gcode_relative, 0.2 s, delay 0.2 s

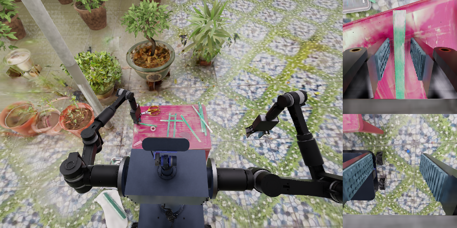R 301 -491 323, 1 3 -100, 0 -100 -3, 62. L 562 283 16, 0 1 -100, 98 -20 0, 28. Camera -198 -40 1317, 54 4 -84, 3 -100 -2

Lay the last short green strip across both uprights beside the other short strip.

T1 G91 G1 X0.0 Y0.0 Z0.0 A0.0 B0.0 C0.0 S63.9
T2 G91 G1 X0.0 Y0.1 Z-1.5 A0.0 B0.0 C0.0 S23.0
